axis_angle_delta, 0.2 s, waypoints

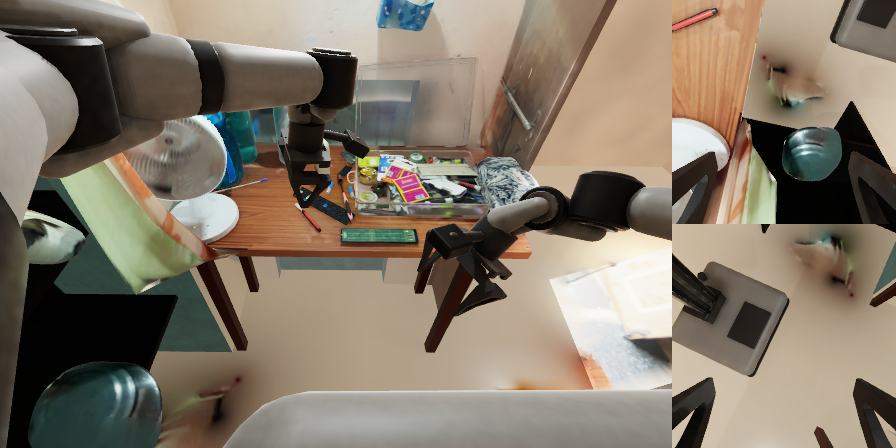R 366 -111 163, -24 52 -82, 91 42 0, 89. L 537 123 231, -5 16 -99, -96 -27 1, 84. Base. Camera 65 61 619, 70 -1 -72, -1 -100 0

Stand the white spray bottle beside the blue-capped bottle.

right position: 0.0 0.0 0.0; gripper: 8.9
left position: 0.0 0.0 0.0; rotation: -0.27 -0.10 0.96 0.1
base: 1.0 -0.1 0.0
